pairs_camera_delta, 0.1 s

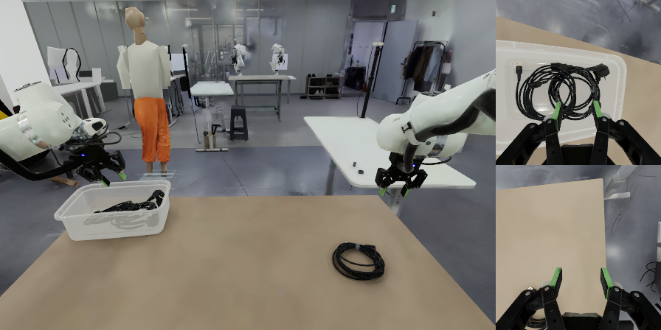R 490 96 829, 2 79 61, 100 3 -8, 61. L -445 51 823, 25 70 67, 92 -38 6, 48. Camera 578, 0 -90 -43

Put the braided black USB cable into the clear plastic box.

R: position x=+0 y=+0 z=+0 rotation rx=-0.1 ry=+0.0 rz=-0.1 | L: position x=+15 y=-7 z=-10 rotation rx=-2.6 ry=-4.9 rz=+7.7 grip=+1
